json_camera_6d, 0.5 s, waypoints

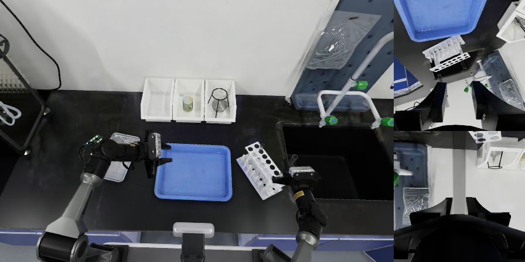R 342 120 878, -2 -68 74, -100 3 0, 19. L -103 81 844, 73 10 67, -10 -96 26, 32. Camera 1052, 2 -55 -83
{"right": {"position": [0.342, 0.120, 0.878], "rotation": [0.021, 0.736, 0.677, -1.000, 0.030, -0.001], "gripper": 0.019}, "left": {"position": [-0.103, 0.081, 0.844], "rotation": [-0.672, 0.262, 0.693, -0.105, -0.960, 0.261], "gripper": 0.032}}

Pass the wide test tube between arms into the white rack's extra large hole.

{"right": {"position": [0.355, 0.134, 0.893], "rotation": [-0.022, 0.750, 0.661, -1.000, -0.031, 0.003], "gripper": 0.006}, "left": {"position": [-0.103, 0.081, 0.844], "rotation": [-0.672, 0.262, 0.693, -0.105, -0.960, 0.261], "gripper": 0.032}}
